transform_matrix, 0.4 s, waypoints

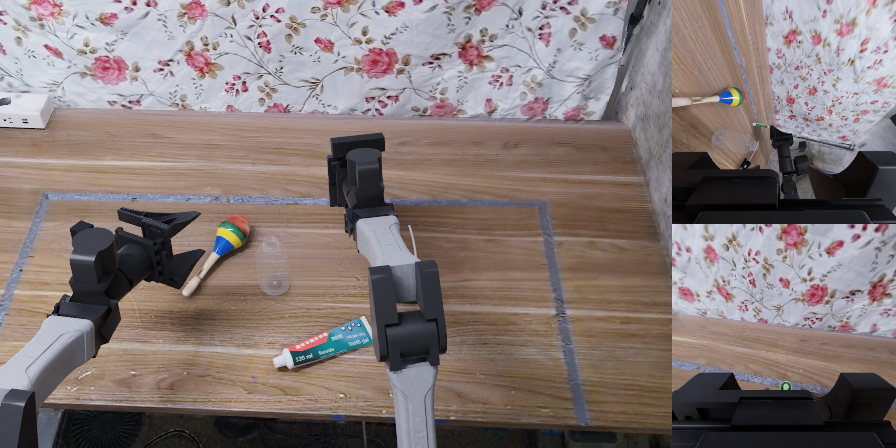R 631 -139 112, 91 17 -38, 18 -98 0, 48. L 406 108 234, 88 -42 -23, 25 -1 97, 74. Camera -330 -138 1166, 63 2 -77, 3 -100 0
right matrix: 0.372 0.182 0.910 0.631 0.066 -0.983 0.169 -0.139 0.926 -0.003 -0.378 0.112; gripper: 0.048
left matrix: 0.409 0.249 0.878 0.406 0.907 -0.006 -0.421 0.108 -0.100 0.968 -0.228 0.234; gripper: 0.074

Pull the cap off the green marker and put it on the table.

right matrix: 0.371 0.178 0.911 0.641 0.059 -0.984 0.169 -0.139 0.927 -0.009 -0.376 0.109
left matrix: 0.406 0.256 0.877 0.406 0.908 -0.007 -0.419 0.108 -0.101 0.967 -0.235 0.234
